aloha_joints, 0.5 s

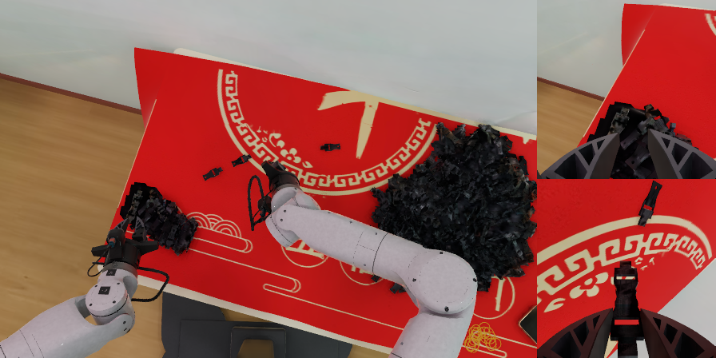R joints -4 -58 -24 -95 -16 33 39, 545 -61 133, 63 12 -77, 53 66 53, 22. L joints -21 -5 62 -135 -94 -9 52, 391 304 151, 77 11 -63, 14 -99 0, 31. Camera 251 -34 1255, 23 1 -97, 3 -100 0
[-0.367, -0.080, 1.087, -2.349, -1.648, -0.153, 0.912, 0.39, -0.071, -1.015, -0.416, -1.661, -0.279, 0.581, 0.688, 0.27]

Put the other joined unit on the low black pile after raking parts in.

[0.632, 0.423, 0.018, -2.249, -1.528, 0.141, 0.181, 0.38, -0.350, -1.209, -0.110, -1.701, 0.496, 1.041, 0.033, 0.00]
